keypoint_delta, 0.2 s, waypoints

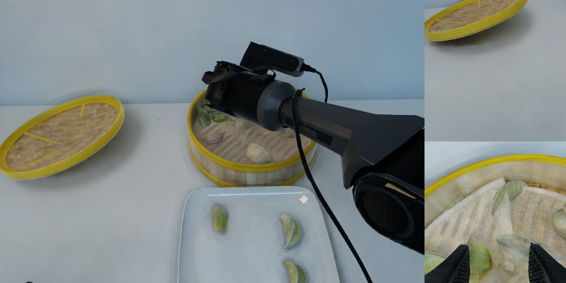R 63 440 527, 23 68 70, 89 15 -44, 41. L -282 400 154, 2 37 93, 99 8 -6, 99. Camera 533, -3 72 69, 100 4 0

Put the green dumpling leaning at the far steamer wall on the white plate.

R515520536511488509514492497 L500500500
